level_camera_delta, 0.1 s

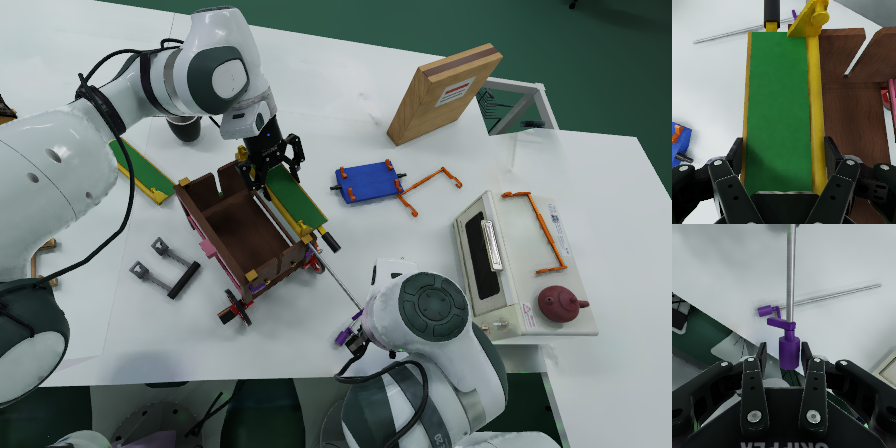R 194 653 107, 11 99 10, 76 -15 64, 40. L 5 648 390, 37 85 -37, -77 6 -63, 73. Camera 868, 17 89 43, 98 -19 0

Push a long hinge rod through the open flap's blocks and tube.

R504501504512502485501 L500500500500500500460
